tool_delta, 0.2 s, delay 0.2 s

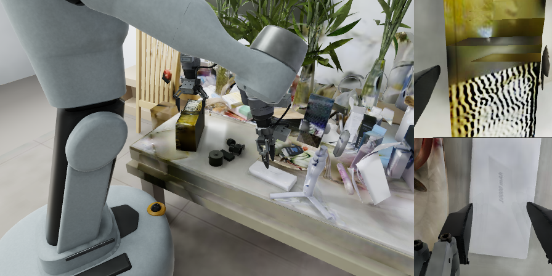R 221 572 730, 23 96 -14, -52 0 -85, 50. L -65 512 980, -2 98 -21, -99 1 15, 98. Camera 631, 0 54 84, 100 0 0

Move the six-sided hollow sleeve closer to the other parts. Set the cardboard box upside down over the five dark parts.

R508503503498500509501 L500501500499500500501
